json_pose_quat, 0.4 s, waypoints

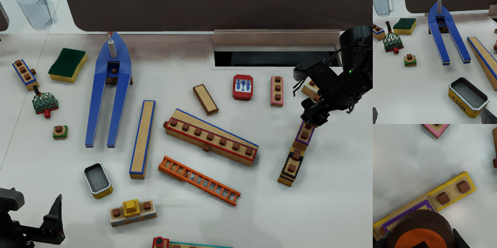R 466 -288 98, 22 13 -97, 57 -82 1, 51. L 240 278 122, 95 -11 -28, -11 -99 0, 89. Camera -3 -8 719, 57 2 -82, 3 -100 0
{"right": {"position": [0.466, -0.288, 0.098], "rotation": [0.032, -0.947, -0.294, -0.125], "gripper": 0.051}, "left": {"position": [0.240, 0.278, 0.122], "rotation": [0.035, 0.799, -0.044, 0.599], "gripper": 0.089}}

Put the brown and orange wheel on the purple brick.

{"right": {"position": [0.465, -0.284, 0.096], "rotation": [0.038, -0.947, -0.294, -0.123], "gripper": 0.011}}
